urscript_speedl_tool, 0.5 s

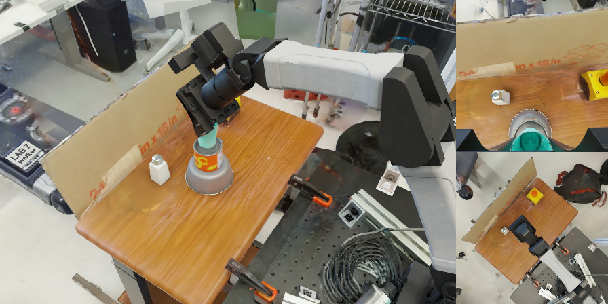R -42 548 585, -49 77 39, 63 0 78, 45. Camera 706, 1 73 68, 100 -1 0

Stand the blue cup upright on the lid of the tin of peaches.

speedl(in_tool([-0.001, -0.001, -0.002, 0.00, 0.00, 0.00]), a=5)
rq_move(132)
